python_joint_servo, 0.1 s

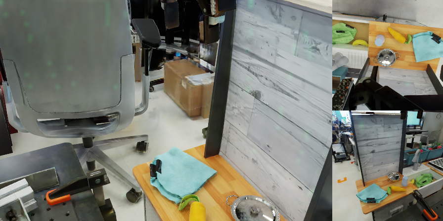R joints 11 -7 2 -133 -4 130 6, 492 99 437, 5 -4 -100, -15 99 -4, 85. Camera 273 -305 590, 35 78 -52, 91 -41 0
arm.servo_j([0.185, -0.122, 0.032, -2.330, -0.063, 2.263, 0.106])
arm.gripper.move(0.085)

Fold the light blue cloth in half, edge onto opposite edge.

arm.servo_j([0.266, 0.227, 0.054, -2.140, -0.120, 2.431, 0.182])
